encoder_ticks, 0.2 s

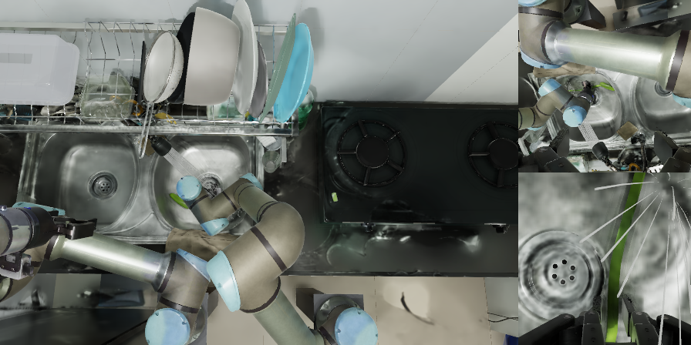R joints 127 -42 103 -151 -90 -60, 395 224 -156, 0 0 -100, -99 -14 0, 25. L joints -18 -160 75 -12 -75 -95, 265 411 458, 22 -17 -96, 21 97 -13, 87. Camera 179 29 1295, 23 -1 -97, 1 -100 2
3498,1565,3224,325,1023,1370,25,1845,225,2905,1911,1196,968,87

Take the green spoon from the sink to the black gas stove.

3499,1572,3221,319,1023,1370,25,1845,225,2905,1911,1196,968,87
